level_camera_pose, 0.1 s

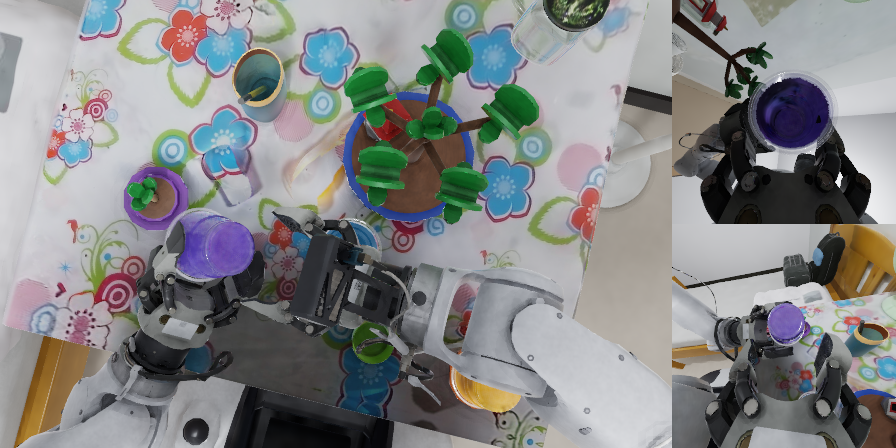R -62 631 6, -94 23 26, 30 12 95, 85. L -107 656 18, 52 -33 78, -79 -53 31, 77. Camera 849, 2 100 6, 100 -2 0
R484658251406523526530512595085 L473664255552467578421447531077

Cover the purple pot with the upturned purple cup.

R480658252406522526529512595086 L473664255553467578421447531069
